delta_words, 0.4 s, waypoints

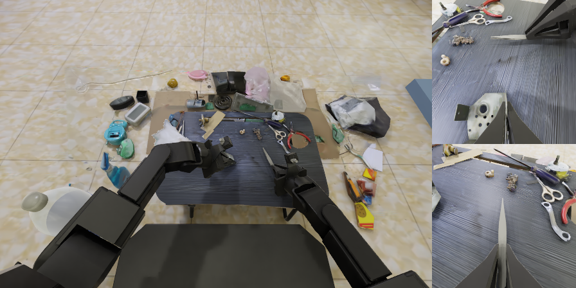R 203 603 257, -29 55 79, 94 -1 35, 8. L 41 577 269, 74 64 21, 26 1 -96, 2. Base. Camera 633, 0 86 50, 100 0 0

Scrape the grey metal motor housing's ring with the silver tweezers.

R right 2 down 12 near 4 tipaway 0 close 8 L right 1 down 5 near 1 tipaway 0 close 2 B500500500
